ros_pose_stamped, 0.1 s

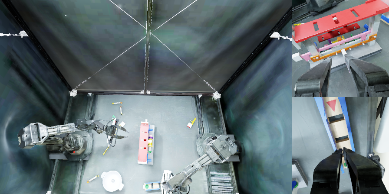R -239 -113 73, -4 6 -100, -99 11 5, 0. L 42 114 193, -17 -91 -38, -93 28 -25, 20. Camera -219 19 1244, 45 -2 -89, 1 -100 2
right_pose: {position: {x: -0.2390, y: -0.1126, z: 0.0735}, orientation: {x: -0.665, y: 0.745, z: 0.037, w: 0.005}}
right_gripper: {position: 0.0000}
left_pose: {position: {x: 0.0421, y: 0.1139, z: 0.1932}, orientation: {x: 0.439, y: -0.705, z: 0.410, w: 0.378}}
left_gripper: {position: 0.0196}

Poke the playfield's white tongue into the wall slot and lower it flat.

right_pose: {position: {x: -0.2402, y: -0.1219, z: 0.0763}, orientation: {x: -0.716, y: 0.699, z: 0.008, w: 0.005}}
left_pose: {position: {x: 0.0421, y: 0.1140, z: 0.1932}, orientation: {x: 0.438, y: -0.705, z: 0.410, w: 0.378}}
left_gripper: {position: 0.0192}
